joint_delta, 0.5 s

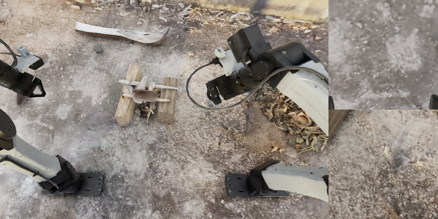R joints 26 74 72 -66 0 0, 259 -183 198, 34 17 -92, 44 -90 0, 97. L joints 31 96 84 -72 9 54, 291 458 144, 17 -8 -98, -39 -92 1, 73. Camera -80 -6 711, 46 1 -89, 1 -100 -1

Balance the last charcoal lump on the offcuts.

R500500500500500500501 L644652592595512419501
